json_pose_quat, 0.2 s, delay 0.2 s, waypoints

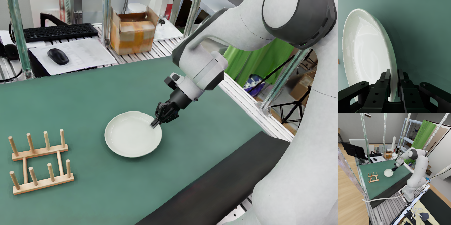R 469 -12 57, -2 66 -75, -3 -75 -66, 9. Camera 34 414 718, 49 -53 -69, -55 -80 23
{"arm": {"position": [0.469, -0.012, 0.057], "rotation": [0.350, -0.936, 0.009, 0.012], "gripper": 0.009}}

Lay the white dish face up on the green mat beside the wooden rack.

{"arm": {"position": [0.485, -0.009, 0.047], "rotation": [0.365, -0.931, -0.009, 0.003], "gripper": 0.000}}
